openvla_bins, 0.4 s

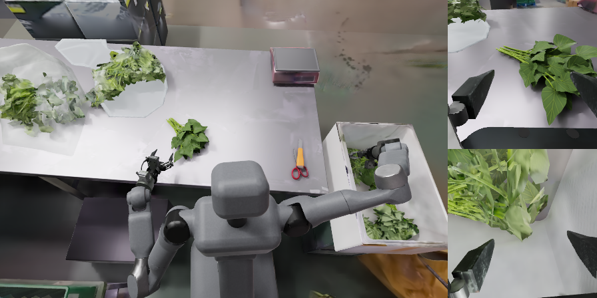R 748 30 1387, -10 6 99, -98 19 -11, 87. L -310 14 1263, 20 -68 70, 98 20 -9, 88. Camera 1251, -1 -47 -88

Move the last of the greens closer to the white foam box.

128 98 58 113 132 127 254 128 128 128 128 128 128 255
